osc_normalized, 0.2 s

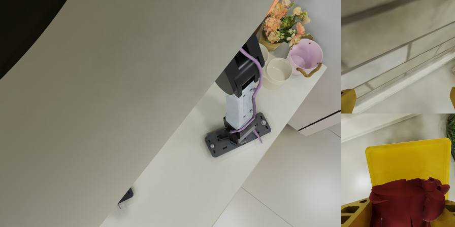R 374 -118 149, 15 3 -99, 17 -98 -1, 51. L 272 168 317, 83 -2 -56, -2 -100 1, 94. Camera -68 29 1027, 21 -10 -97, -42 -91 0

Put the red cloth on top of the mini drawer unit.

[0.008, 0.000, 0.002, 0.004, -0.017, -0.008, -0.04, 0.000, 0.000, 0.000, 0.000, 0.000, 0.000, -1.00]
